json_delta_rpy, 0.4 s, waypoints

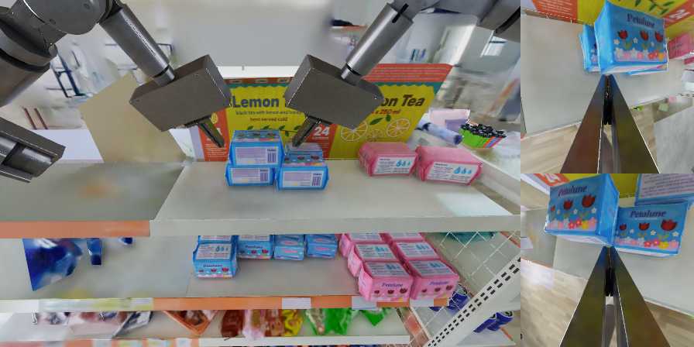R 520 -89 522, 35 39 -85, 17 -92 -35, 0. L 520 98 522, 37 -38 -85, -12 -93 36, 0. Base. Head 0 33. Camera 55 0 733, 84 0 -55, 0 -100 0

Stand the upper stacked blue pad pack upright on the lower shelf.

{"right": {"position": {"x": 32.1, "y": -1.1, "z": -14.0}, "rotation": {"roll": -0.3, "pitch": 0.0, "yaw": -0.6}}, "left": {"position": {"x": 31.6, "y": 2.7, "z": -12.1}, "rotation": {"roll": 0.1, "pitch": -0.3, "yaw": -0.4}}, "base": {"forward": 0.6, "left": 1.0, "turn_left": -0.1}}
